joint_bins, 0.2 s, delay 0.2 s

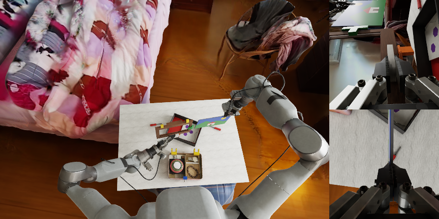R joints -114 -48 57 73 53 5 -70, 525 -316 283, -3 23 -97, 99 14 1, 4. L joints 1 -45 88 -93 27 5 -44, 468 -26 168, 54 -84 0, -1 0 -100, 8. Camera 49 49 1391, 44 -2 -90, -6 -100 -1

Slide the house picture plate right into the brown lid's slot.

128 128 128 130 128 127 129 0 128 128 128 128 128 128 128 0
